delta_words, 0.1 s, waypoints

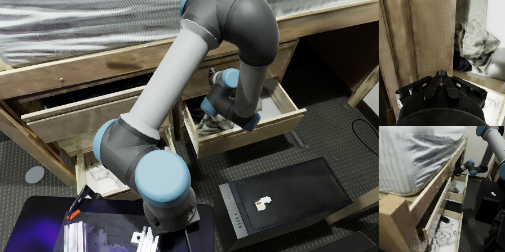R 95 860 839, -22 73 65, 22 68 -69, 1. Camera 1514, -1 83 56, 100 1 0

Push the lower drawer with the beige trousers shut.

R right 22 down 25 near 62 tipaway 1 close 1
